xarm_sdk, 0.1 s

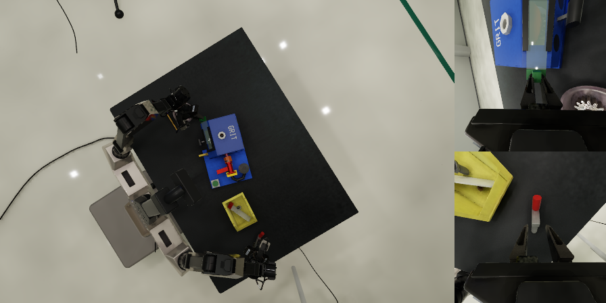R 300 -444 77, 33 19 -92, 51 -86 0, 37. L 390 246 99, 41 -64 -65, -72 21 -66, 16. Camera 382 -31 1459, 3 5 -100, 85 -52 0
right.set_servo_cartesian([299.6, -444.1, 77.0, -180.0, -22.4, 30.5])
right.set_gripper_position(316)
left.set_servo_cartesian([390.5, 246.5, 99.3, -134.9, -22.1, -127.0])
left.set_gripper_position(135)

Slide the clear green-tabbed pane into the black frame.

right.set_gripper_position(317)
left.set_servo_cartesian([385.7, 229.6, 99.5, -134.5, -22.5, -127.8])
left.set_gripper_position(0)
